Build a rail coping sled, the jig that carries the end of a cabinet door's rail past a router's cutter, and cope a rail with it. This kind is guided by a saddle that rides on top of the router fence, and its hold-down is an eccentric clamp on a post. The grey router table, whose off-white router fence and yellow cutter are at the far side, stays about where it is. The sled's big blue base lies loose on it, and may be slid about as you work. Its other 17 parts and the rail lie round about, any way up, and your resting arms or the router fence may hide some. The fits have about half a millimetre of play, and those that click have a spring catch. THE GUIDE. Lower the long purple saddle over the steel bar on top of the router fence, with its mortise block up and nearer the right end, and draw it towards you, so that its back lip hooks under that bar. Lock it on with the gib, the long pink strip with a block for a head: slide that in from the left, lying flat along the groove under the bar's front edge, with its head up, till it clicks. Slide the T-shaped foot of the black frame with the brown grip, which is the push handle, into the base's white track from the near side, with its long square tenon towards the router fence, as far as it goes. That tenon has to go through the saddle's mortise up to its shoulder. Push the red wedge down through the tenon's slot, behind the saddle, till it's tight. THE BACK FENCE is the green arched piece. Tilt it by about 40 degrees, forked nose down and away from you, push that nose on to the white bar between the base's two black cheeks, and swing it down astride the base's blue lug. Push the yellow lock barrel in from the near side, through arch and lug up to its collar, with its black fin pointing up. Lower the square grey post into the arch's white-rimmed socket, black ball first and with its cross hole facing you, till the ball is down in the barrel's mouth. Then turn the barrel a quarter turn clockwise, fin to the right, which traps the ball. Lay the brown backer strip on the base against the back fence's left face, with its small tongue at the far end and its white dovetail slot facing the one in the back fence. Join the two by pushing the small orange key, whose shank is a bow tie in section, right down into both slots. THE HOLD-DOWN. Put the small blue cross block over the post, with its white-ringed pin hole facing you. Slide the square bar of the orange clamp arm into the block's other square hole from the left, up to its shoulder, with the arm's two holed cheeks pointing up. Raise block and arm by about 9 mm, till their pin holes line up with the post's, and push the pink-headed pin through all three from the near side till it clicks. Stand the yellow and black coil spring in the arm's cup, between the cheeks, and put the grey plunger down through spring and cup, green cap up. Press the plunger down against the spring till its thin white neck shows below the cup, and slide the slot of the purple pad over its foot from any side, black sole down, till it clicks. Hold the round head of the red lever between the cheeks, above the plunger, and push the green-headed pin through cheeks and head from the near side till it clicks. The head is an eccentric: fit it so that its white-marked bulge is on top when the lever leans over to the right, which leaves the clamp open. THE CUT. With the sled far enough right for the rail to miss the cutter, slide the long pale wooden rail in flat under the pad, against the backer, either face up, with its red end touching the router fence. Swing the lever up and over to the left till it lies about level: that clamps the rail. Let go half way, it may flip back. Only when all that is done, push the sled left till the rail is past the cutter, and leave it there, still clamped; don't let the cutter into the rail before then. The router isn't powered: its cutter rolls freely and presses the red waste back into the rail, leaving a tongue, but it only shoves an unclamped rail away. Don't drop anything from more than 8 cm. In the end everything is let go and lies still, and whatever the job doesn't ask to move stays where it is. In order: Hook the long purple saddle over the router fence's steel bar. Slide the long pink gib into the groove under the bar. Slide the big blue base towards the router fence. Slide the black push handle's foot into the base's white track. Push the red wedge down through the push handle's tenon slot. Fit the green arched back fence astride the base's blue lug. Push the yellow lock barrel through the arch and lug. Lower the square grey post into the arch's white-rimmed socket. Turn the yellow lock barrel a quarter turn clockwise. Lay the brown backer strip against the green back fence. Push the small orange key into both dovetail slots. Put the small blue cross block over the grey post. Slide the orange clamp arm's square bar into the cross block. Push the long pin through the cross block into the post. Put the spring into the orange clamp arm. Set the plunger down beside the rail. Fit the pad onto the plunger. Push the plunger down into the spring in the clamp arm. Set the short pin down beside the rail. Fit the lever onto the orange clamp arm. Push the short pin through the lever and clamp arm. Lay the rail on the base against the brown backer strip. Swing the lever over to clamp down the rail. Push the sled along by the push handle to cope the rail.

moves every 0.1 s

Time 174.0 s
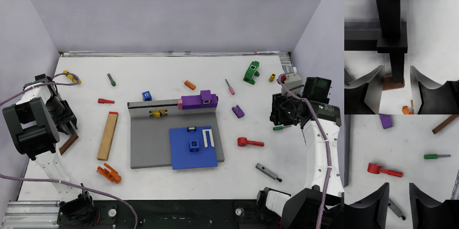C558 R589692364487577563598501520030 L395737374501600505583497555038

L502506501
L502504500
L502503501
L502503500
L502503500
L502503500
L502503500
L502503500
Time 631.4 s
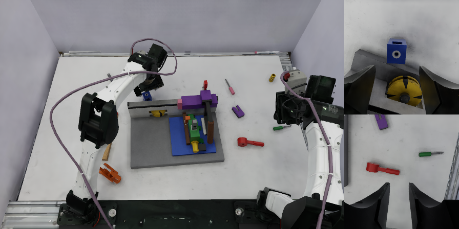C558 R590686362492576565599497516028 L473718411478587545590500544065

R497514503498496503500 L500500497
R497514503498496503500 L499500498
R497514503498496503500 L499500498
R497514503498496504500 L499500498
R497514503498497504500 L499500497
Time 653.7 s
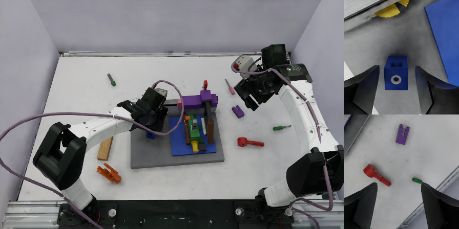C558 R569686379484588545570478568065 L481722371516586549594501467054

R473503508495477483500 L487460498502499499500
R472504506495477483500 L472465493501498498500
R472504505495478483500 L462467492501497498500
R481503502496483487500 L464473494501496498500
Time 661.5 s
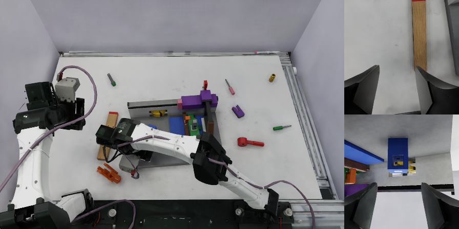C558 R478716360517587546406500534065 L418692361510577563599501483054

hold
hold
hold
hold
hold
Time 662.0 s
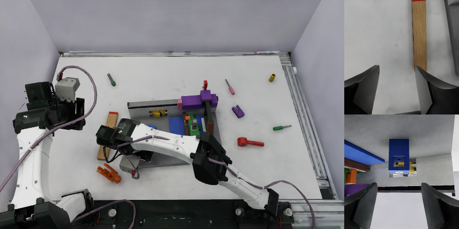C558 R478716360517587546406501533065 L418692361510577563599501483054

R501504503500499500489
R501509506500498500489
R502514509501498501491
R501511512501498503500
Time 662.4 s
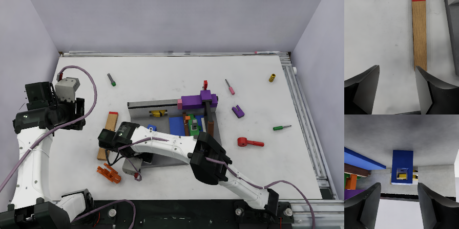C558 R479722360520587545405506531054 L418692361510577563599501483054

R498502511502499505500
R497496513502500506500
R497493513503501507500
R499495511502501506500
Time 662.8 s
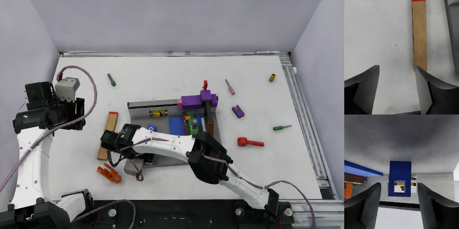C558 R479726361518587546405504530054 L418692361510577563599501483054

R501496510502501505500
R500496510502501504500
R500495510502501504500
R499494510502501505500
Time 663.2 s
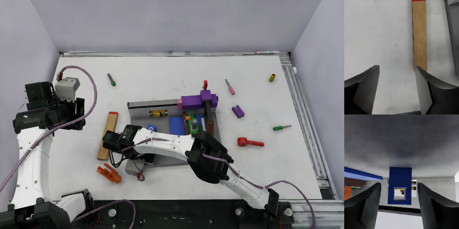C558 R479728362518587547404504529054 L418692361510577563599501483054

R500496509501501504500
R501494508501501504500
R500490507501501504500
R500490506501501504500
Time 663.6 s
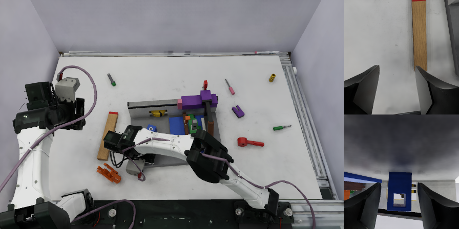C558 R479730363518587547404504529054 L418692361510577563599501483054

R500488506501502504500
R500488506501502504500
R500488506501502504500
R500488506501502503500
R501488506501502503500
R500488506501502504500
R500488506501502504500
R499488506501502504500
R500488506501502504500
R500488506501502504500
R500488506501502504500
R500488506501502504500
R500488506501502503500
R500488505501502503500
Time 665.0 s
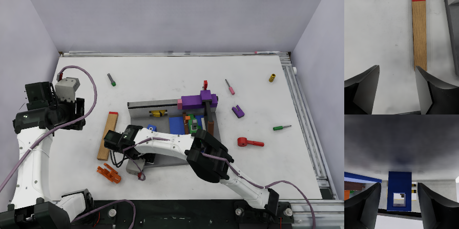C558 R480730363518587547404504529054 L418692361510577563599501483054

R499489504501501503500
R498489504501501504500
R498489504501501504500
R498489504501501504500
R499489504501501503500
R499490504501501503500
R500490504501501503500
R500490504501501503500
R500490504501501503500
R500490504501501503500
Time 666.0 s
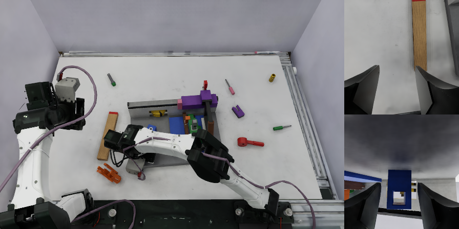C558 R479729363517587547404503529054 L418692361510577563599501483054

R500491504
R500492503
R500495502
hold
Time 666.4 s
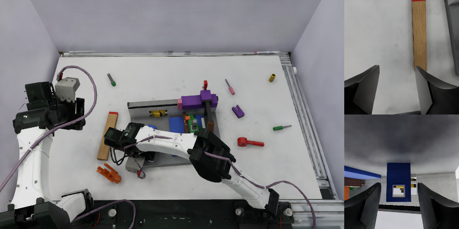C558 R479727364516587548405501530054 L418692361510577563599501483054

hold
hold
hold
R500500500499500500460
R500500500499500500460
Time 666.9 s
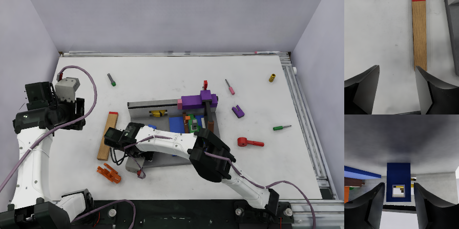C558 R479727364516587548405501530037 L418692361510577563599501483054

R500500500500500500460
R499500500500500500468
R499500500499500500468
R499500500499500500468
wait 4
R498500500
R498500499
R498500500
R498500500
R498500500
R498500500
R498500500
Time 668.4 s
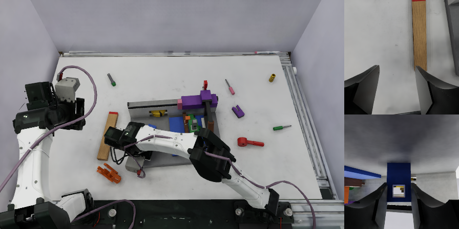C558 R479727364515587547405500530032 L418692361510577563599501483054

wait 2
R500502499
R501502499
R501502499
R501503499
R501503499
R501503499
R501503499
R501503499
R501502499
R501502499
R501502499
R501502499
R501492499
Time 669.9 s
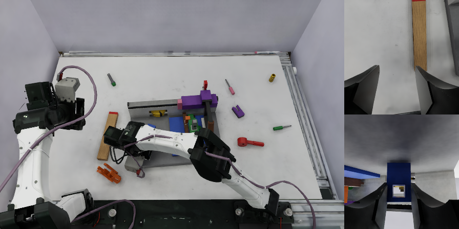C558 R479726364515587547405500530032 L418692361510577563599501483054

R501482499
R501474499501502501490
R502471500502503503490
R507477499503508506490
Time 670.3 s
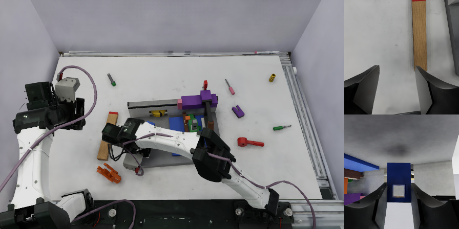C558 R479721364514587547405499530032 L418692361510577563599501483054

R511481499504513509490
R513479500506518514490
R515477500507521518490
R518479501508523519490
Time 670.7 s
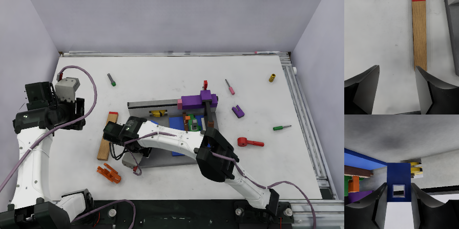C558 R482718364514587548410491542032 L418692361510577563599501483054

R516481502509524521490
R514483503509525521490
R513484504509525522490
R513484504510525522490
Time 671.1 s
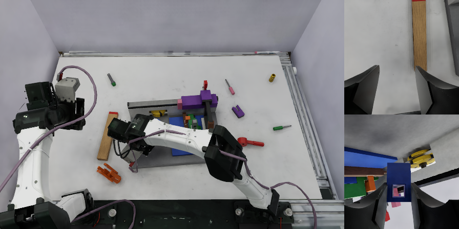C558 R486715363510586549423475559032 L418692361510577563599501483054

R514483505510525522490
R514482505510525522490
R513481505510525523490
R514482505510525523490
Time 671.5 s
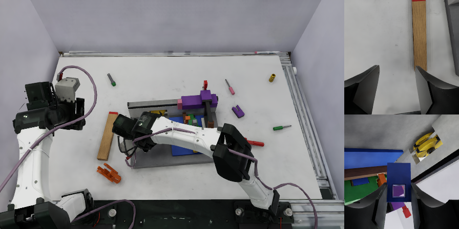C558 R490712364506585552442461571032 L418692361510577563599501483054

R514483505510525523490
R513483505510525523490
R513483505510525524490
R513484505509525524490
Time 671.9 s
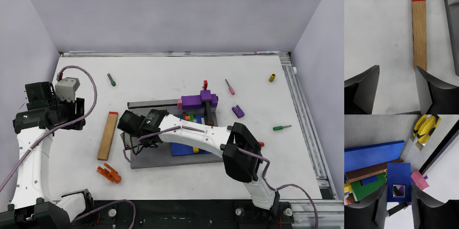C558 R494708364503583556465449578032 L418692361510577563599501483054

R513484505509524524490
R512483505509524524490
R512484505510524524490
R512484505509524525490
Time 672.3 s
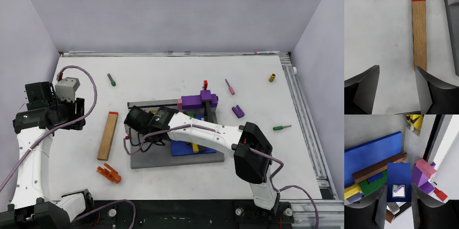C558 R498705364499581559491441580032 L418692361510577563599501483054

R512485505509524525490
R512484506509524525490
R511484506509524526490
R511485506509524526490
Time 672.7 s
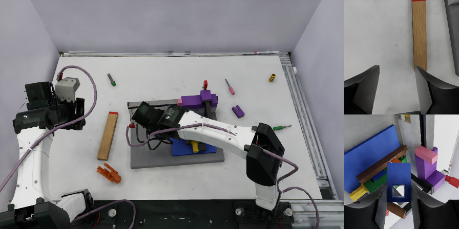C558 R502702364496578562518439577032 L418692361510577563599501483054

R511485506509524526490
R511485506509524526490
R511485506509524526490
R511486506509523526490
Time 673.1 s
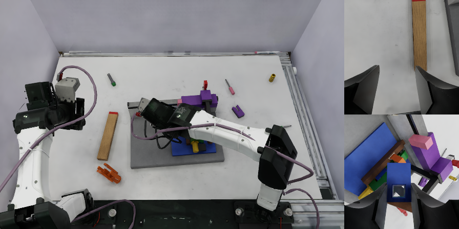C558 R506698364494575566543442569032 L418692361510577563599501483054

R511485507509523527490
R510485507508523527490
R510485507508523527490
R509485507508522527490
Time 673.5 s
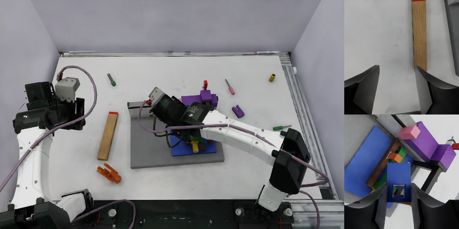C558 R510695365492571570566451557032 L418692361510577563599501483054

R510487506508522527490
R510487506508522527490
R509486507508521527490
R508486508508520526490
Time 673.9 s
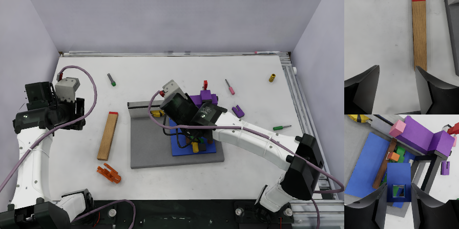C558 R514692365491567573583465543032 L418692361510577563599501483054

R508487508508519525490
R507488508508518524490
R507489507508517523490
R505489508507516521490
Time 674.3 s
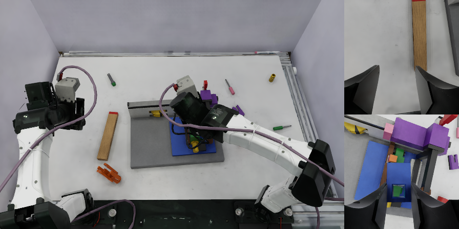C558 R517689365490563577593479530032 L418692361510577563599501483054

R505489508507515520490
R504490508507514518490
R504492507507513517490
R503492507506511515490
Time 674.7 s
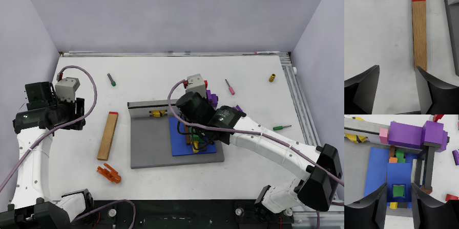C558 R518688365490561579597491520032 L418692361510577563599501483054

R503492508506510514490
R502493508506509513490
R502495507506509512490
R500499506505507509490
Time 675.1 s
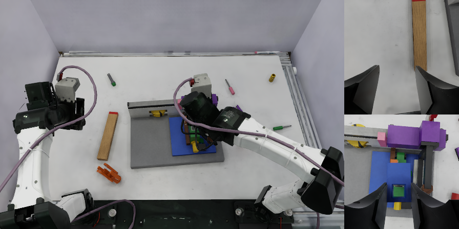C558 R520687365489559580599498515032 L418692361510577563599501483054

R499502507505506508490
R499505507505505506490
R499503507505505506490
R499502507505504506490
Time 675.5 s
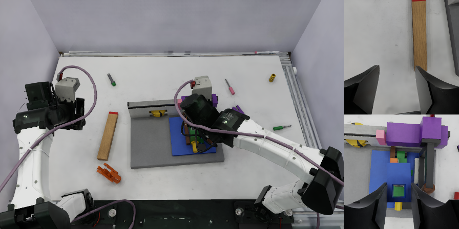C558 R520689365490559580599499514032 L418692361510577563599501483054

R499500508506504506490
R499500507505504505490
R499498507505504505490
R498496507505504505490
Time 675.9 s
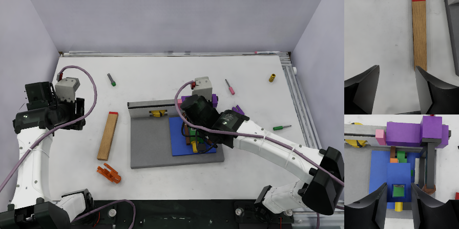C558 R520690365490559580599499513032 L418692361510577563599501483054

R498496507505504505490
R498496507505504505490
R498496507505504505490
R499496507505504505490
R499497506505504505490
R499497505504503504490
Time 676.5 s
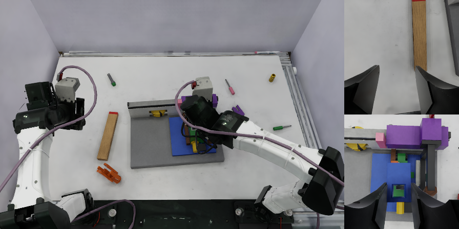C558 R520690366490557581599501511032 L418692361510577563599501483054

R499496504503502503490
R499496503503501503490
R499496503502501502490
R499497503502501502490
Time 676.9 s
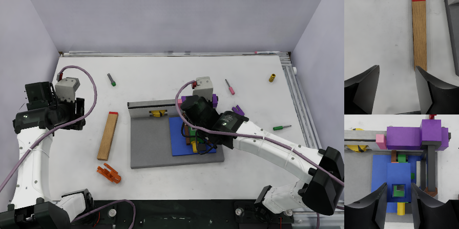C558 R520690367490557582599501511032 L418692361510577563599501483054

R500497502502501502490
R500497502502501502490
R500497502502501502490
R500497502502501502490
R500497502502501502490
R500497502
R500498502
hold
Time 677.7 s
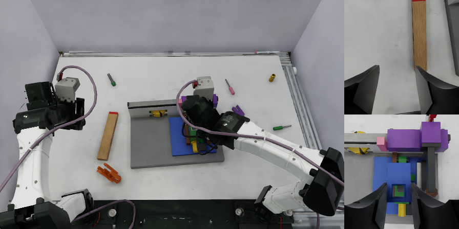C558 R520689367490555583599503510032 L418692361510577563599501483054

hold
hold
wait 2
R500503500
R500506501
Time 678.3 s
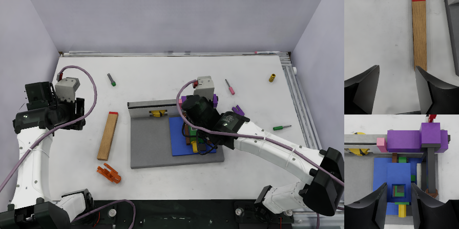C558 R520689367490555583599503510032 L418692361510577563599501483054

R500508501500501500490
R500508502
R500507502
R499506502500501500490
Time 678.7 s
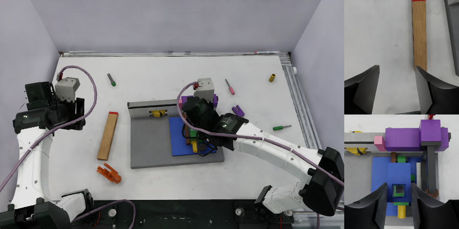C558 R520691367491555583600503509032 L418692361510577563599501483054

R499505502
R499505502
R499505502
R500505501
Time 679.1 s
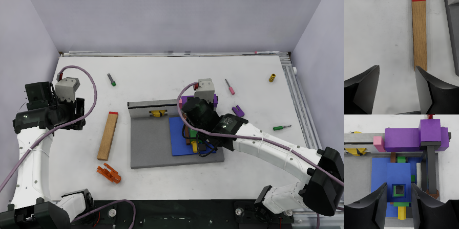C558 R520692368491554583600504509032 L418692361510577563599501483054

R499504501
R499503501
R499504501
R499504501
R499504501
R499504500
R499504500
R499504500
R499504500
R499504500
R499504500
R499504500
R499503500
hold
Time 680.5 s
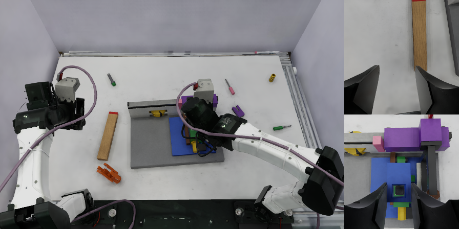C558 R520693368491555583600503508032 L418692361510577563599501483054

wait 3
R500501500
R500502500
R500503500
R499504500
R499504500
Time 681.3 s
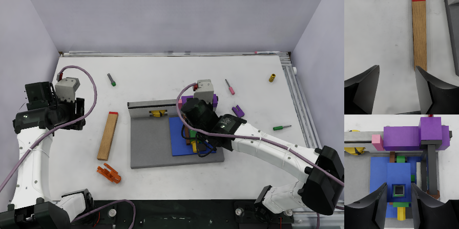C558 R520694368492555583600503508032 L418692361510577563599501483054

R499504500
R499504500
R499503500
hold
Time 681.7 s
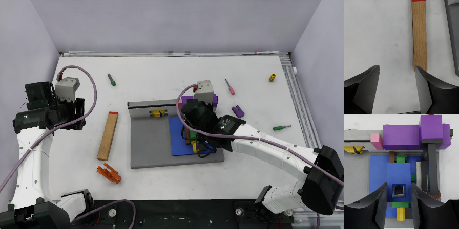C558 R520695368492555583600503508032 L418692361510577563599501483054

hold
hold
hold
R499502500
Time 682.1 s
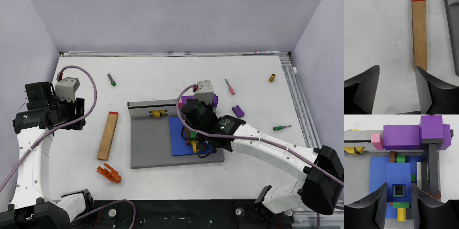C558 R520695368491555583600503508032 L418692361510577563599501483054

R499503499
R499504499
R499504500
R500505500
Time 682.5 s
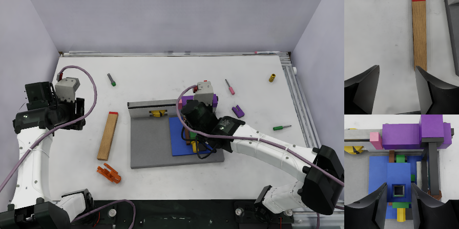C558 R520696368492555583600503508032 L418692361510577563599501483054

R500506500
R499507500
R499508500
R499507500
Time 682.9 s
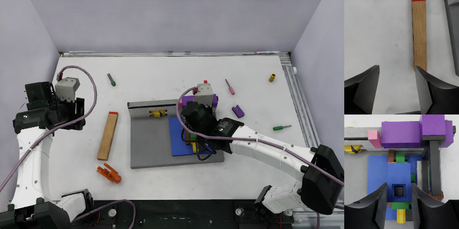C558 R520699368492555583600503508032 L418692361510577563599501483054

R499508500
R499508500
R499509500
R499511499
